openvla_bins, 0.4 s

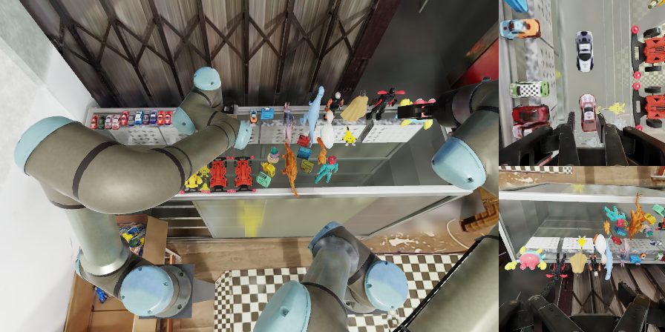R 408 -127 711, -2 -9 100, -100 3 -2, 87. L -127 -129 1125, -1 40 92, -4 92 -40, 33. Camera 1033, 1 -40 -92

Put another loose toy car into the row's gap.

128 128 128 128 128 128 254 127 131 127 128 123 116 93
